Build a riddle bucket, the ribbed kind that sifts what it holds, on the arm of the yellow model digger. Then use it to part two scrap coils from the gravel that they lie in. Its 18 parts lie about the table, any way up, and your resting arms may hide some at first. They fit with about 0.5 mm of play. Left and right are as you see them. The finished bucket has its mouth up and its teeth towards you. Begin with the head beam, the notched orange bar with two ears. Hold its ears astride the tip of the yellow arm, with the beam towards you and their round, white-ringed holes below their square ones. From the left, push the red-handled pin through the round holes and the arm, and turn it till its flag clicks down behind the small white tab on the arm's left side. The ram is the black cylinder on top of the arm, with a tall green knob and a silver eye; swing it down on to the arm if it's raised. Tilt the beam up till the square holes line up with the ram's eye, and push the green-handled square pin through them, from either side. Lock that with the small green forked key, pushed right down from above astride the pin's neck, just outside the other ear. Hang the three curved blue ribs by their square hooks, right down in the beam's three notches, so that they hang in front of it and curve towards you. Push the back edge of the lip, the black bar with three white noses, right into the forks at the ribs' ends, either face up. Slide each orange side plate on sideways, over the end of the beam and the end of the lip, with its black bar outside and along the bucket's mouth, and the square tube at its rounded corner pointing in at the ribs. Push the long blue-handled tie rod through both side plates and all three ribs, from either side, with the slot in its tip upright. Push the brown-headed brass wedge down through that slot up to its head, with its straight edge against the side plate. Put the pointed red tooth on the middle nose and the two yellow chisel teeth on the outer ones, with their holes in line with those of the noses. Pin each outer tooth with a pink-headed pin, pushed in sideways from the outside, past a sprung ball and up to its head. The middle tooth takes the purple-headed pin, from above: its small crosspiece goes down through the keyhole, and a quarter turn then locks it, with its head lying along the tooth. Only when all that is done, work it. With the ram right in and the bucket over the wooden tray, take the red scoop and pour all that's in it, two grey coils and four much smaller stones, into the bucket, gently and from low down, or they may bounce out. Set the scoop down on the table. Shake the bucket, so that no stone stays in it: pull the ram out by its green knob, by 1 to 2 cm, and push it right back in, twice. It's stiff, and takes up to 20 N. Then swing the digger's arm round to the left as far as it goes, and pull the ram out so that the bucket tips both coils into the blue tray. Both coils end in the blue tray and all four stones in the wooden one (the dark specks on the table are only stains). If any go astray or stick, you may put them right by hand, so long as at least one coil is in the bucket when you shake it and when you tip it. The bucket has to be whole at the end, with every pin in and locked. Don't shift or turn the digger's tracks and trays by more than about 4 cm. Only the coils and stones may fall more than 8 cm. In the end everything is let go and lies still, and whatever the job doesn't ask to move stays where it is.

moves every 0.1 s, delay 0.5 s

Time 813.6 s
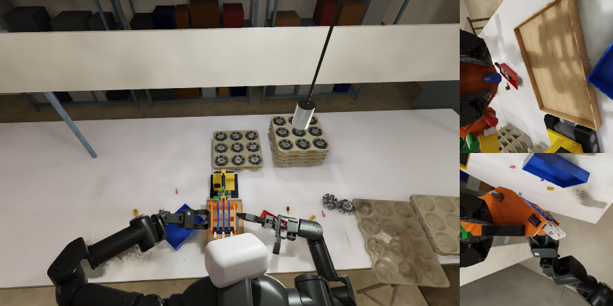C550 R509750362403495523498405469016e600754278 L477765362573563526499462593036e374697284

L498502500
L498502500
L498502500
L498501500
L498501500
L498501500
L498501500
L498501500
hold
L496498499e499500496
L488491497e495501486
L481484496500499501500e493500478
L482485497e494499480
L491492499e497499490
L498498500
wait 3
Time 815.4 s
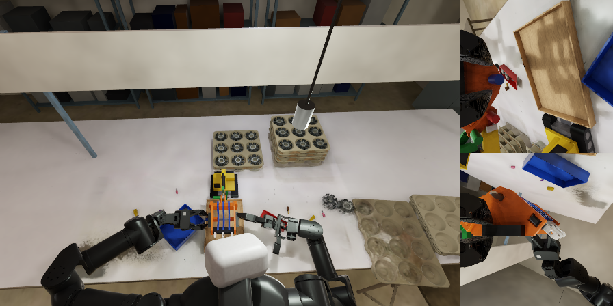C550 R509750362403495523498405469016e600754278 L472762361572564526499463593036e373697279

R500500499500499500514
R500500499500499500508
R500500500500500500506
R502502501
R502502501
R503502501
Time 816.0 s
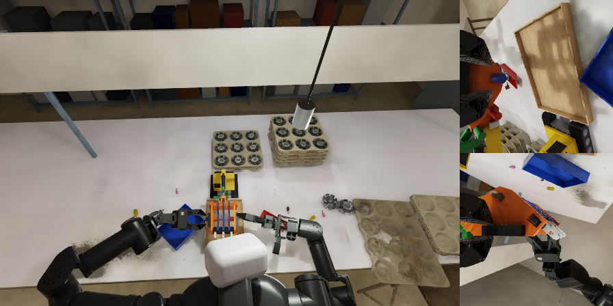C550 R509750362403495523498405469016e600754278 L470761360572564527499463593036e373697277

R503502502
R503502502
R505502501
R506502501
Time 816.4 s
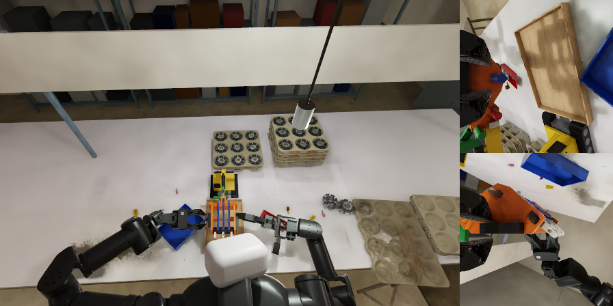C550 R508750362403494522499405469023e600754278 L470761361572564527499463593036e373697277

R506502501500500500513
R505502501500500500513
R504503502500501499510
R504504503
R504504503
R504504503
R504504503
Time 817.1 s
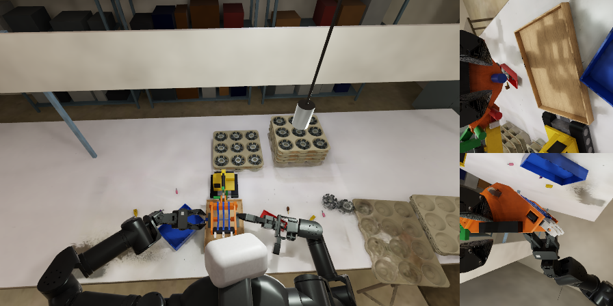C550 R508750361403493521500405469029e600754278 L470761361572564527499463593036e373697277

R504504503
R504504503
R503503502
R502502502
R501501501
hold
R508501499e509495498
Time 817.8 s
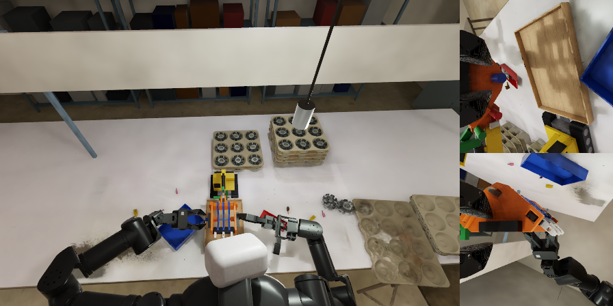C550 R509750361403493522499405468035e600754278 L470761361572564527499463593036e373697277

R522502496e524484493
R524503493e527481491
R513503495e515489494
R502502496
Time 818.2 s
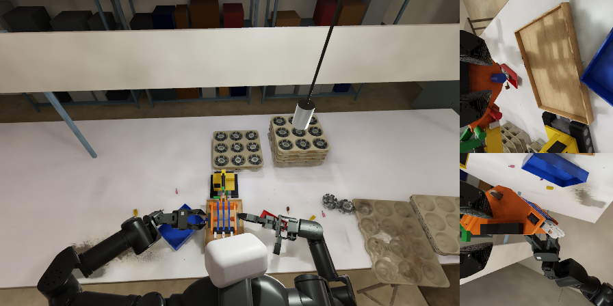C550 R509750362403494522499405469035e601753278 L470761361572564527499463593036e373697277

R499500498
R499500498
hold
hold
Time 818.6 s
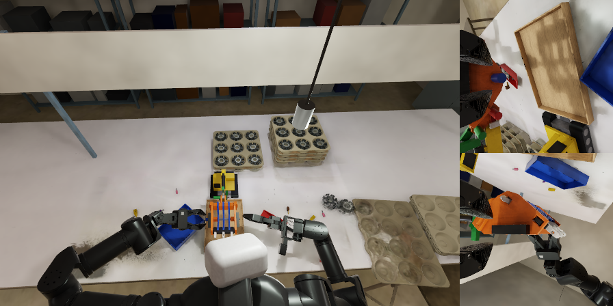C550 R516751361403494523498405468035e607749276 L470761361572564527499463593036e373697277

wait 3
R498504503499500498500e501499503
R497516513498500491500e504494514
R500530526498501482500e507488527
R508540537498502475500e510480536
R519545544498504471500e511474540
R533545547499505469500e511470539
R543538544499506471500e510470533
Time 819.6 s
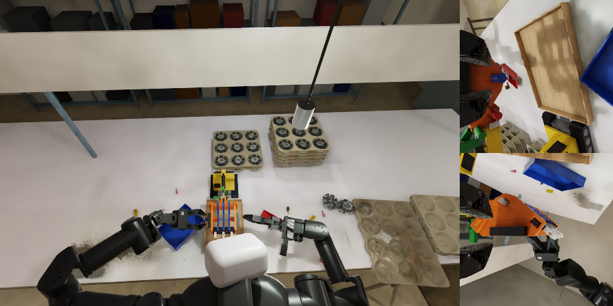C550 R516753361403498522495405470035e609747278 L470761361572564527499463593036e373697277

R545527538499507476500e508474524
R532514525500505485500e505483515
R513504511500502494500e502492506
R503501503
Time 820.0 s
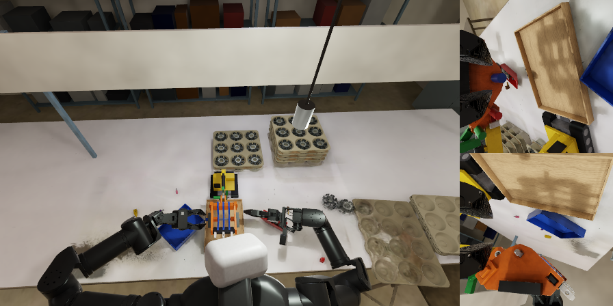C550 R521770376409533526460412474035e612740290 L470761361572564527499463593036e373697277

hold
R501500502
hold
hold
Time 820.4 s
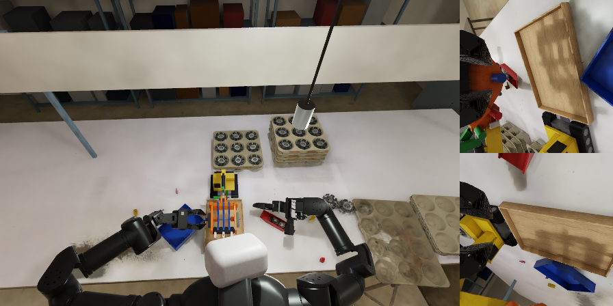C550 R535780388424557532436427478035e615731299 L470761361572564527499463593036e373697277

R502502502500500498500e500499502
R506511504498501494500e500495506
R513523506496502487500e499490512
R524532509495503481500e499486516
R536534511494505477500e499481519
R550534511494506473500e500478520
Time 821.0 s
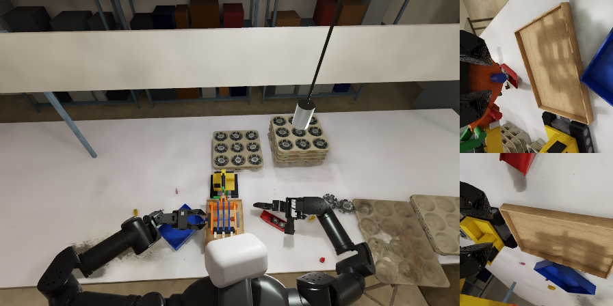C550 R535780389425558532435427478035e615730300 L470761361572564527499463593036e373697277

R563530510494507471500e500476519
R572523509494508471500e500475517
R575514507495508472500e500476515
R570505504496508475500e501478511
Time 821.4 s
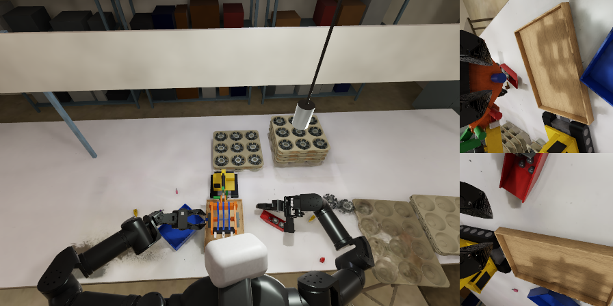C550 R543791391440574531420442485035e614726304 L470761361572564527499463593036e373697277

R557499502497506481500e501483508
R537497501498504488500e500489505
R516498501499502495500e500495502
R503499501
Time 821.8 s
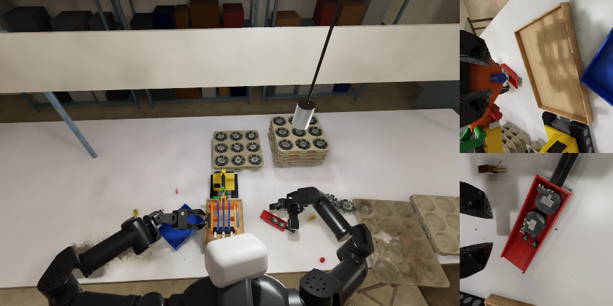C550 R568803395478593528403477498035e614718311 L470761361572564527499463593036e373697277

hold
hold
hold
hold
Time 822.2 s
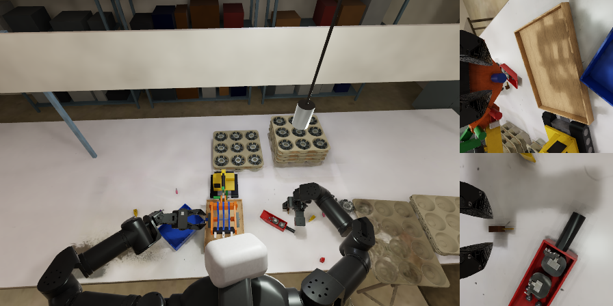C550 R588803396502597526400501506035e615712314 L470761361572564527499463593036e373697277

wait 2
R500506502500499500492
R500512503500498501492
R500511502500499501493
R501511501
R500512502
R500511501
R500507501
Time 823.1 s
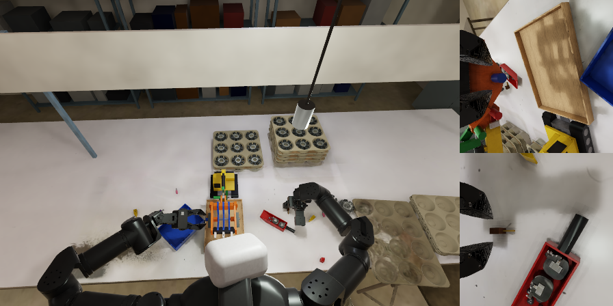C550 R588804397502597526400501505032e614712315 L470761361572564527499463593036e373697277

R500506501
R500504500
R500502499
R500501499500499500473
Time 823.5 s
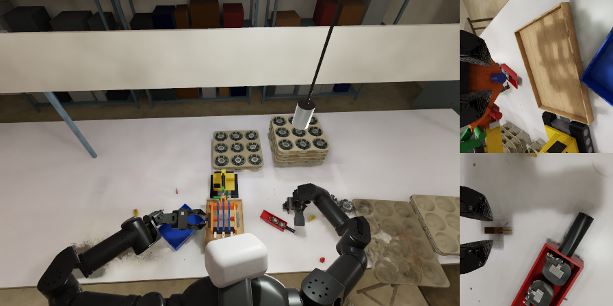C550 R588808398502597526400500505028e612713316 L470761361572564527499463593036e373697277

R500501499500499500473
R500501499499500500481
R500501499499500500490
R500501499500500500490
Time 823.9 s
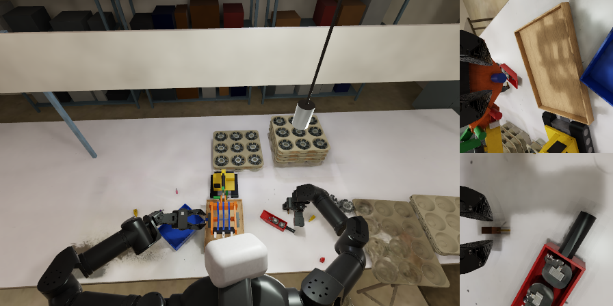C550 R588810399502597526400500505028e611714316 L470761361572564527499463593036e373697277

R500501499500500500490
R501495499
R501489499
R501485501
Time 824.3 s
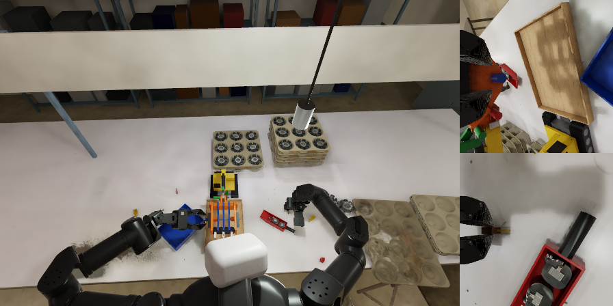C550 R588810399501597526400500504010e611714316 L470761361572564527499463593036e373697277

R500484502
R500483502
R500483502
R500489502
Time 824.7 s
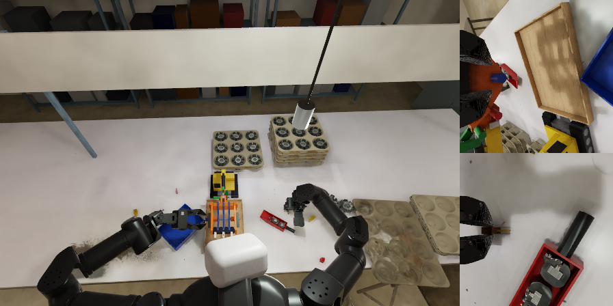C550 R588809398502597525400500504010e611713316 L470761361572564527499463593036e373697277

R500495501
hold
hold
hold
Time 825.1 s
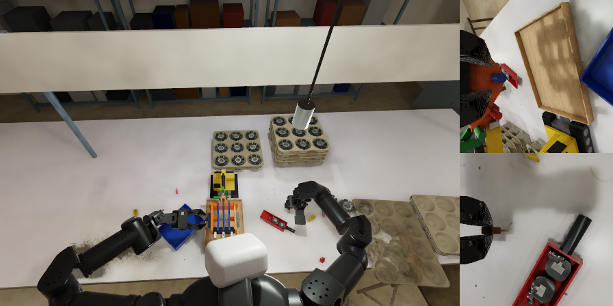C550 R588803398502597525400501505010e613712316 L470761361572564527499463593036e373697277

hold
hold
hold
hold
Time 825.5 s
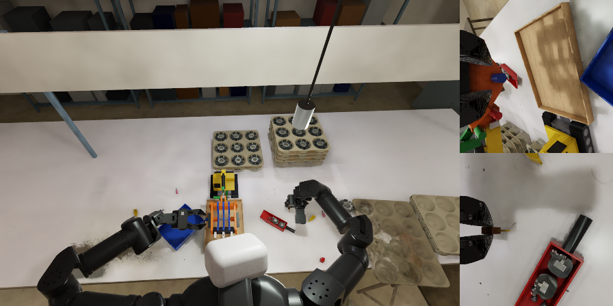C550 R588802399502597525400500505010e613711316 L470761361572564527499463593036e373697277

R498501501e500501499
R493502504502500503490e500503499
R484504507504499506490e500506497
R476506511505499509490e500508496
R469506514507499512490e499511496
R463504517509498515490e499514495
R459502518510497517490e499516493
R457497520511497518490e498517492
R455491520513496519490e498518491
R456485519515495520490e499519488
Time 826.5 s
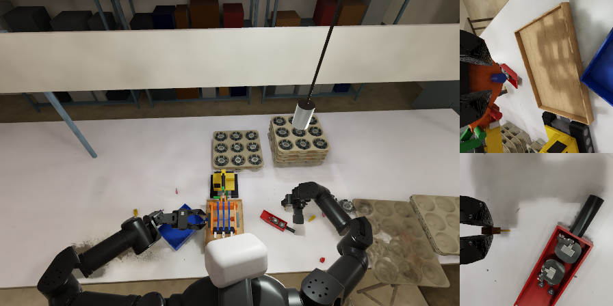C550 R580803402491595531401490503011e613713315 L470761361572564527499463593036e373697277

R458479515516494521490e499519486
R461473512517493521490e499520485
R466468508518492519490e499519484
R470464502518492518490e499519483
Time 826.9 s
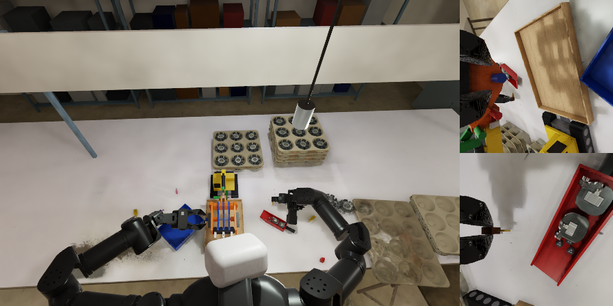C550 R564801410467584544406466496011e613719312 L470761361572564527499463593036e373697277

R476462495519491517490e499518482
R482461489519490516490e500517481
R487463483518490514490e500515481
R491464479518490512490e500513481
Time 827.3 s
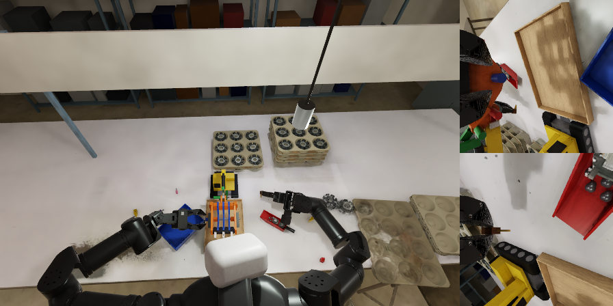C550 R547791417441557557422443476011e613726306 L470761361572564527499463593036e373697277

R494468475517490509490e500512482
R497473473515491507490e500511483
R499477473514491506490e500509484
R500483474512492505490e500507487
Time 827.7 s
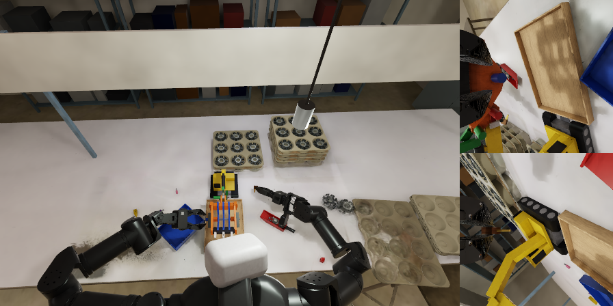C550 R538774414422525558442436449011e613733299 L470761361572564527499463593036e373697277

R500487478509494504490e500506489
R500491483507495502490e500504491
R500495489504497501490e500503495
R500498496e500501497
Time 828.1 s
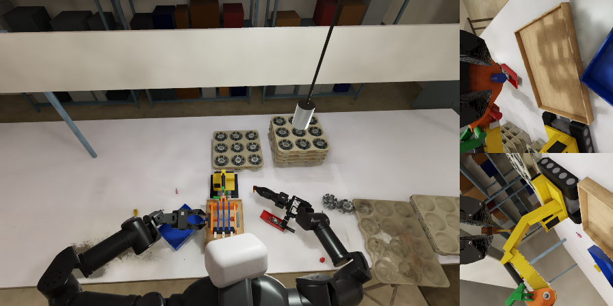C550 R536761404413501549459444428011e613737293 L470761361572564527499463593036e373697277

hold
hold
hold
hold
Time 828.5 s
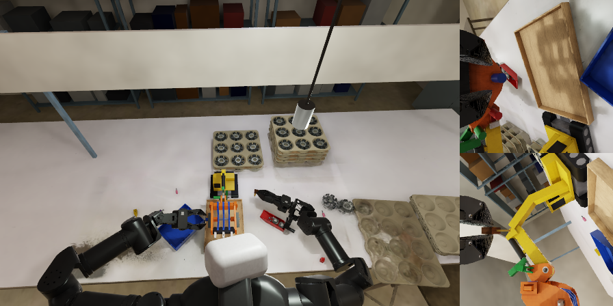C550 R536756396409492541468452419011e613739289 L470761361572564527499463593036e373697277

R470500473504491503490e493509497
R420497419511473509490e480524490
R409496400511468511490e475528488
R450499442505483506490e485516492
R490499487501497501490
hold
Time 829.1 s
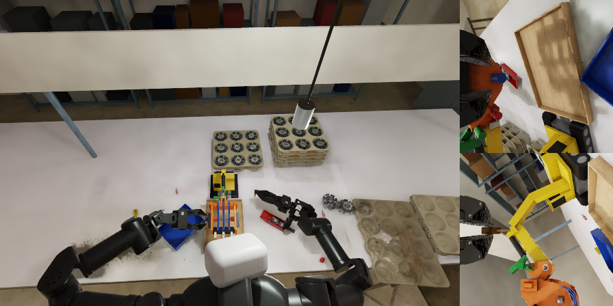C550 R535755394408490539470453417011e612741288 L470761361572564527499463593036e373697277

hold
hold
hold
R500502500
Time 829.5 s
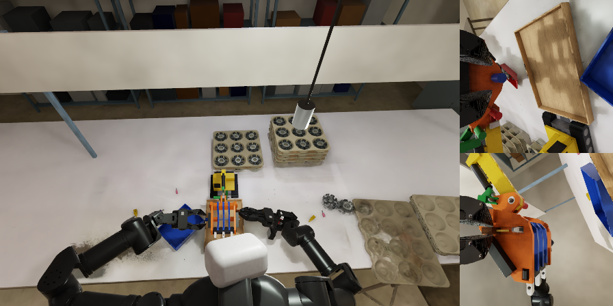C550 R511754367403477508501462408011e606747285 L470761361572564527499463593036e373697277

R500503499
R500504499501500501490
R499505498
R499506498
R499505497
R499504497
R499503498
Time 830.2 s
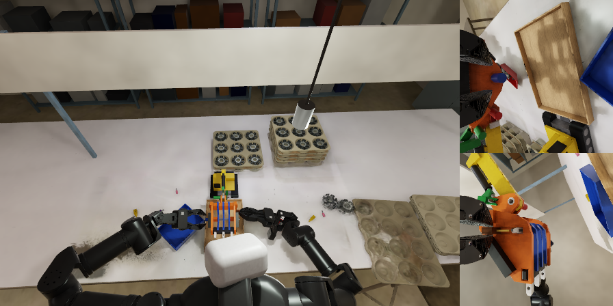C550 R511755367403478509500462408011e606747285 L470761361572564527499463593036e373697277

R499502498
R499501498
R499501498
R499501499
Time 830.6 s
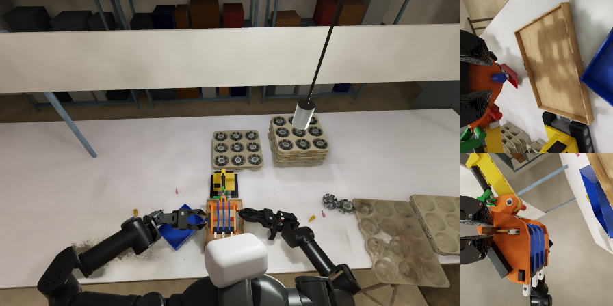C550 R511756367403477509500463407011e605748284 L470761361572564527499463593036e373697277

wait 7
R499501499
R499503499
R500503498
R500504498
R500505498
R500505498
R500503499
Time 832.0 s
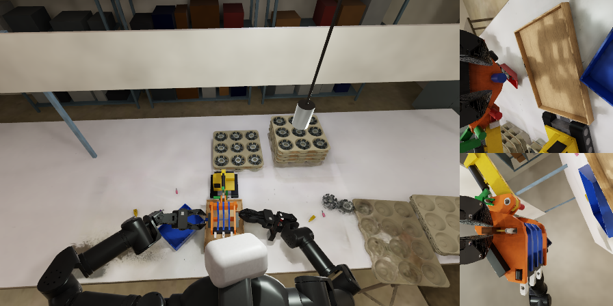C550 R511757366403477508501463407011e605749284 L470761361572564527499463593036e373697277

hold
hold
hold
R500502499
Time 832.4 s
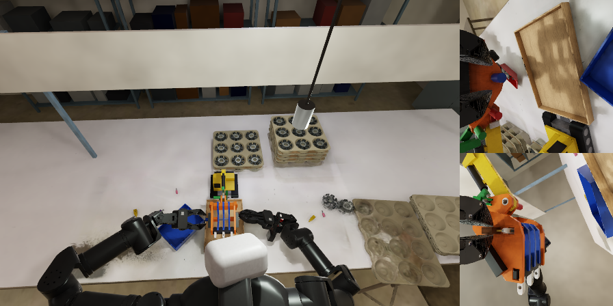C550 R511758366403477508501463407011e605749284 L470761361572564527499463593036e373697277

R500504498
R500505498
R499505498
R499503499
R500504499
R500505498
R499506498
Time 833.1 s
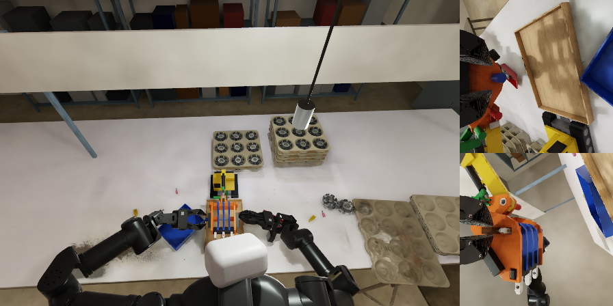C550 R511759365403477508501463407011e604749284 L470761361572564527499463593036e373697277

R499505498
R499505498499500500490
R499504498
R499503499
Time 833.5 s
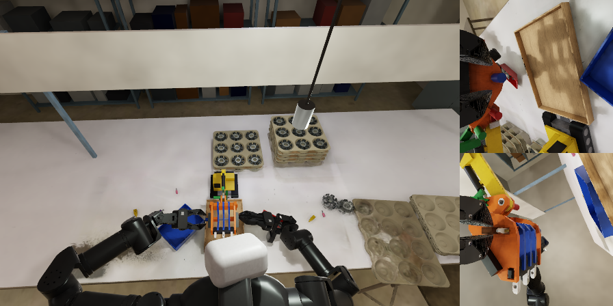C550 R511760365403477508501463407011e604750283 L470761361572564527499463593036e373697277

R499502499
hold
hold
hold
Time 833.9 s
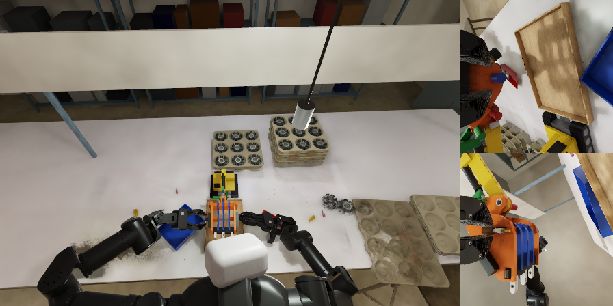C550 R511762365403476508501463407011e604750283 L470761361572564527499463593036e373697277

hold
R500501499499500499521
R500501500499500499521
R500500500500500500518
R501499501500500500508
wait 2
R501498501
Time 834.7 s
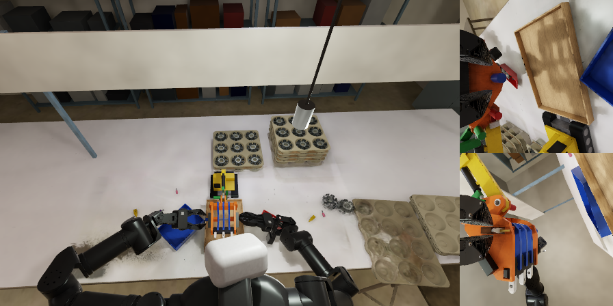C550 R511762364403477509501462408018e604750283 L470761361572564527499463593036e373697277

R501498501
R501498501
hold
hold
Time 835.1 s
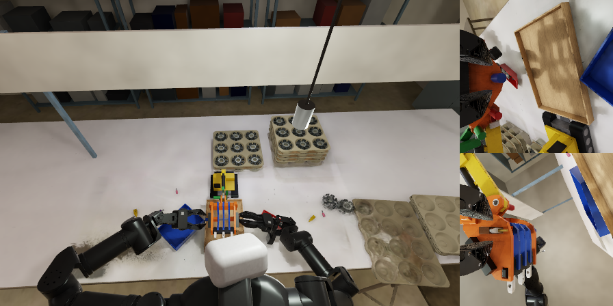C550 R511762364403478509501461408031e604750283 L470761361572564527499463593036e373697277

hold
R508501500e500501497
R523505499501500501500e500502493
R528507499e500502492
R517506500e501501495
R504502500
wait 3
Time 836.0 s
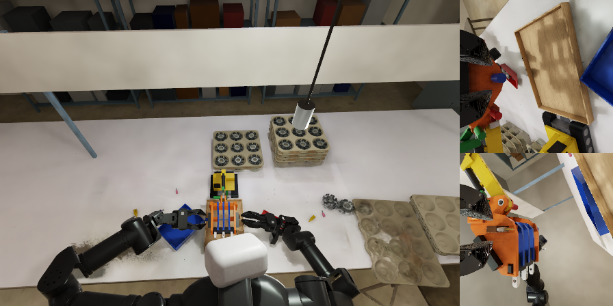C550 R516763364403477508502462407031e604750282 L470761361572564527499463593036e373697277

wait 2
R501500499501500498500e504497500
R503497499504498491500e515487503
R506494498507497481500e530473506
R509491497510496473500e540458508
R513492492513495469500e544447507
R517496489514495467500e541440504
